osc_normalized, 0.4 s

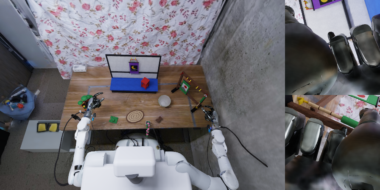R 440 -568 198, 77 63 -1, -56 69 45, 36, tips 0 -148 240, 1 -193 241, 9 -149 145, 31 -152 139, 49 -153 126. L 520 284 252, 42 -88 23, 84 28 -47, 71, tips -41 132 229, -42 217 227, -17 158 128, 3 162 122, 21 171 111. Camera -80 -21 1379, 48 -2 -88, -2 -100 1

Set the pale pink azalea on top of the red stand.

[-0.010, 0.055, 0.015, -0.039, -0.038, 0.025, -0.31, -0.015, 0.042, 0.009, -0.017, -0.056, 0.010, 0.000, 0.000, 0.000, 0.000, 0.000, 0.000, 0.000, 0.000, 0.000, 0.000, 0.000, 0.000, 0.000, 0.000, 0.000, -0.54, 0.000, 0.000, 0.000, -0.002, 0.006, 0.000, 0.000, 0.000, 0.000, 0.000, 0.000, 0.000, 0.000, 0.000, 0.000]
